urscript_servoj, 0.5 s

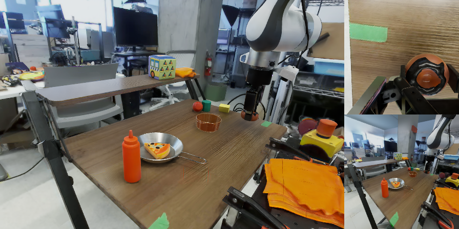R joints -21 26 -5 -131 6 157 -40, 472 -234 48, 0 1 -100, -15 99 1, 59. Camera 262 423 293, 61 -70 -38, -74 -67 6
servoj([-0.3645, 0.4510, -0.0896, -2.2806, 0.1013, 2.7428, -0.6944])
rq_move(85)

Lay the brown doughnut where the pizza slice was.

servoj([-0.3836, 0.3973, -0.0860, -2.3576, 0.0896, 2.7680, -0.7420])
rq_move(200)
